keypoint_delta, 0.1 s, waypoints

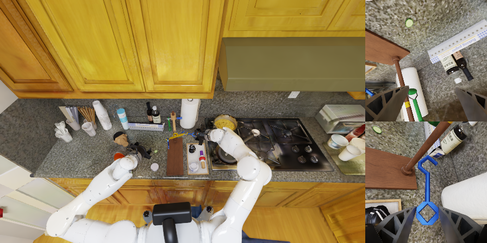R 74 944 731, -55 64 54, 16 -55 82, 27. L -252 879 593, 13 53 84, -83 -41 39, 59. Camera 1111, -1 74 68, 100 1 0

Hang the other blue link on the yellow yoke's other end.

R529455481490485501465509450 L479521506440523473472494519
